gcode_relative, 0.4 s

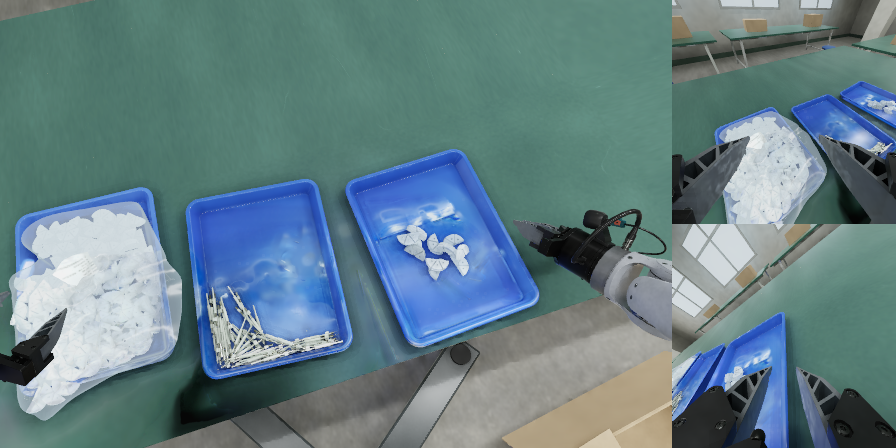R 468 -330 60, 74 47 -48, 15 -81 -57, 28. L 353 400 238, 76 -32 -57, -37 -93 2, 83. Camera 152 38 858, 41 -5 -91, -12 -99 0

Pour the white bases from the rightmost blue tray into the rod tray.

T1 G91 G1 X17.1 Y21.8 Z-27.0 A0.2 B0.0 C-0.1 S23.6
